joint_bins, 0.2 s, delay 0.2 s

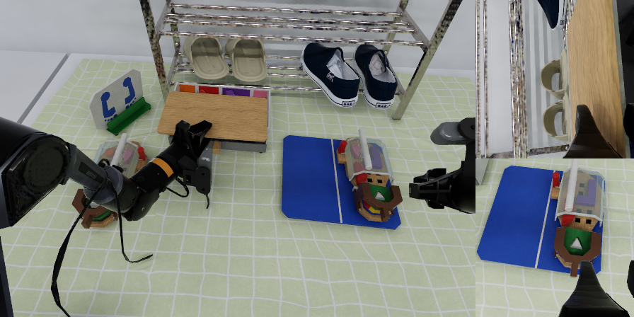R joints 4 55 -40 1 38 0, 271 -278 196, 65 5 -76, 8 -100 0, 29. L joints -21 119 -43 12 -67 87, 449 100 99, 87 -49 -8, -6 6 -100, 32. Camera -20 18 579, 64 1 -77, 5 -100 2

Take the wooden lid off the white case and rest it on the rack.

128 128 128 128 128 128 77 128 128 127 128 128 128 0
